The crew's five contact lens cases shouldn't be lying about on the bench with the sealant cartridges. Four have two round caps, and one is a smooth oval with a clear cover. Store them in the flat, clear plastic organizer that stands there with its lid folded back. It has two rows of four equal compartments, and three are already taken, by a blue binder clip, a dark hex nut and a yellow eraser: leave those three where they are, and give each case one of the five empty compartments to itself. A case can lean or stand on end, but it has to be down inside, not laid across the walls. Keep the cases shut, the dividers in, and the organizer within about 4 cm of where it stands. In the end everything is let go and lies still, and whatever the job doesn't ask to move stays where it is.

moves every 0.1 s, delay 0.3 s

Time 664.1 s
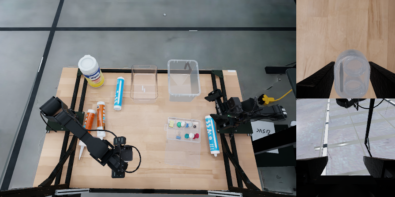C567 R569681320415447496512489401080 L479741272540592499503498400040

L533493519500501489490
L522495513501502492490
L522495512501502492490
L528496515500502491490
L534495519500501489490
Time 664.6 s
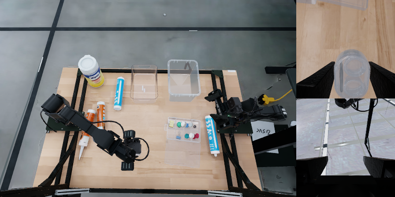C567 R569681320415447496512489401080 L492738279553585498500498400040

L522497512500501493490
L521499512500502493490
L527497516500502491490
L533496519500502489490
L523498512500501492490
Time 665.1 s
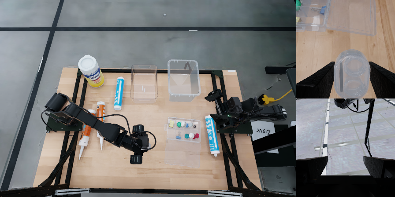C567 R569681320415447496512489401080 L505737286564577497497498400040

L522498511501501492490
L527499514501502491490
L533499519500502489490
L523499513500501492490
L522500512500501492490
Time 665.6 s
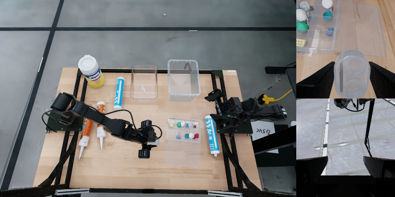C567 R569681320415447496512489401080 L516737291573569494494498400040

L527500514500501491490
L529501517501501491490
L522501513501502492490
L517504509500502494490
L514504506500501496490
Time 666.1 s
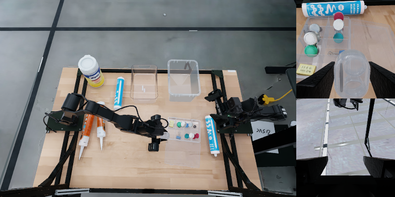C567 R569681320415447496512489401080 L531738300583555493492499400040

L511504506500500497490
L509503504
L508502504500501498490
L506500503
L505501502500500498490
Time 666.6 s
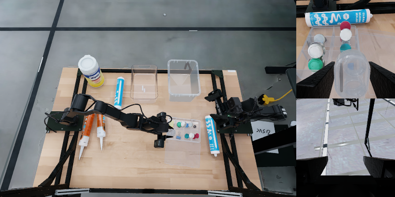C567 R569681320415447496512489401080 L539740304587549492491500400040

L505501502
L505501502500500498490
L504500502
L504501502
L502499501
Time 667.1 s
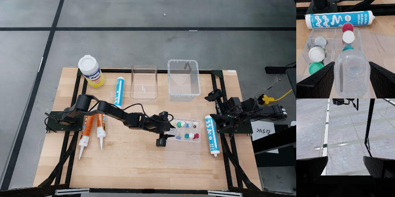C567 R569681320415447496512489401080 L541742305588547491490499401040

hold
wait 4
L500508500
L499516500500500499490
L498521500
L498521501
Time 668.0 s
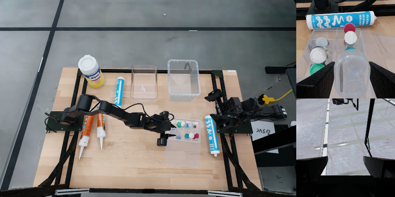C567 R569681320415447496512489401080 L543742306588547491490500400040

L500514501
L500510500
L499506500500500500514
L499502499500501500511
L500501500500500500510
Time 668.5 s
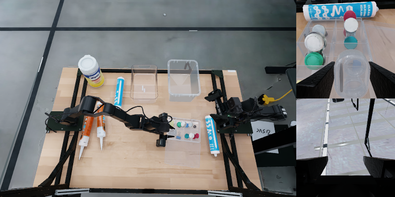C567 R569681320415447496512489401080 L542751306588546491490500401040

hold
hold
hold
L497494501
L493490501
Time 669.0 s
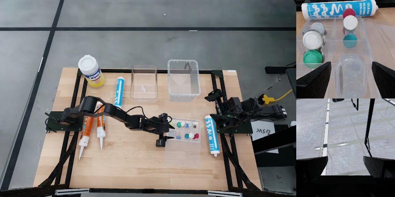C567 R569681320415447496512489401080 L542752306589546490489500401049

L489482502
L487477501
L485470501500500500530
L483463502500500500530
L484463502500500500519
L487466501
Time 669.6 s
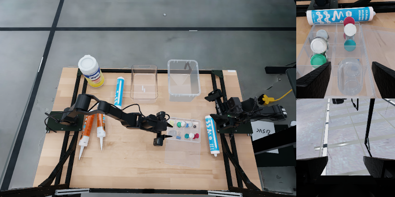C567 R569681320415447496512489401080 L538743307589545490489500401055

L493482501
L498495500
hold
hold
hold
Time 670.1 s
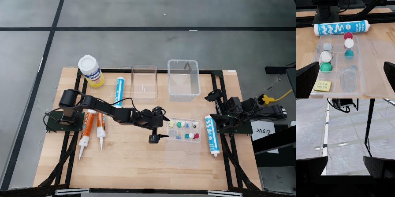C567 R569681320415447496512489401080 L532729307589545490489500401079

hold
hold
hold
hold
hold
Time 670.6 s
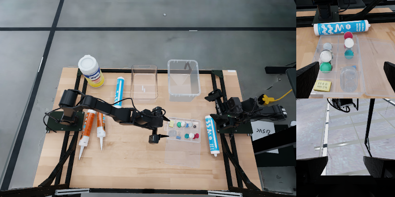C567 R569681320415447496512489401080 L532729307589545490489500401079

hold
hold
hold
hold
hold
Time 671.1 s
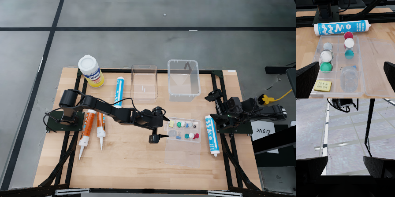C567 R569681320415447496512489401080 L532729307589545490489500401079

hold
hold
hold
hold
hold
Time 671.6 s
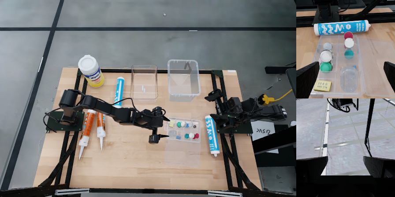C567 R569681320415447496512489401080 L532729307589545490489500401079

done
